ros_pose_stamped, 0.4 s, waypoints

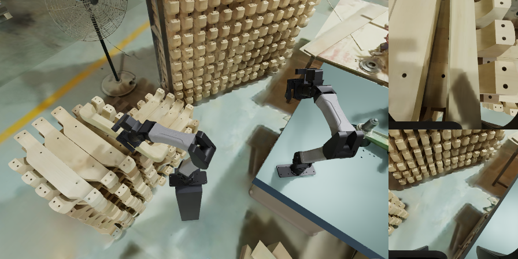R 332 -299 233, 74 -2 -67, -2 -100 1, 74. L 150 550 157, 35 54 -77, 83 -55 -1, 63. Camera -394 301 1109, 54 -5 -84, -9 -100 1
right_pose: {position: {x: 0.3319, y: -0.2993, z: 0.2334}, orientation: {x: 0.914, y: -0.005, z: 0.406, w: 0.010}}
right_gripper: {position: 0.0740}
left_pose: {position: {x: 0.1498, y: 0.5496, z: 0.1572}, orientation: {x: -0.829, y: -0.442, z: -0.298, w: 0.167}}
left_gripper: {position: 0.0630}

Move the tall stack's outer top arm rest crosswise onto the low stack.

right_pose: {position: {x: 0.3319, y: -0.2993, z: 0.2333}, orientation: {x: 0.914, y: -0.005, z: 0.405, w: 0.010}}
left_pose: {position: {x: 0.1990, y: 0.6193, z: 0.1695}, orientation: {x: -0.819, y: -0.436, z: -0.331, w: 0.173}}
left_gripper: {position: 0.0624}
